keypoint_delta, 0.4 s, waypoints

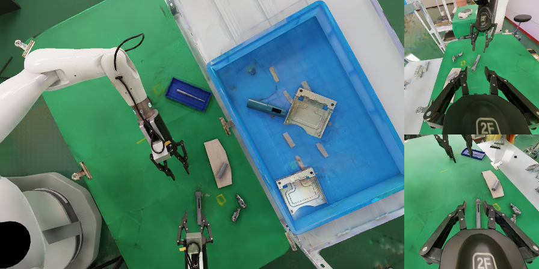R -29 1149 -209, -6 65 76, 100 2 7, 49. L -73 1102 -70, 39 50 -77, -91 11 -40, 48. Camera 1256, 0 100 6, 100 0 0

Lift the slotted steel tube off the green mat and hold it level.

R513544488517523480501521475 L517540489500521517486522507
